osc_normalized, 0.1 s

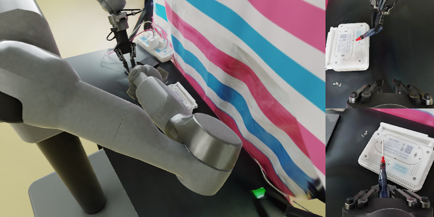R 378 -6 72, 30 38 -87, 46 -86 -22, 17. L 356 169 122, -4 -50 -87, -100 9 -1, 21. Camera 53 -607 867, 32 55 -77, 86 -51 0

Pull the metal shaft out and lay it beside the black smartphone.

[-0.020, 0.036, 0.005, 0.007, -0.001, 0.110, 1.00, 0.000, 0.000, 0.000, 0.000, 0.000, 0.000, 0.55]
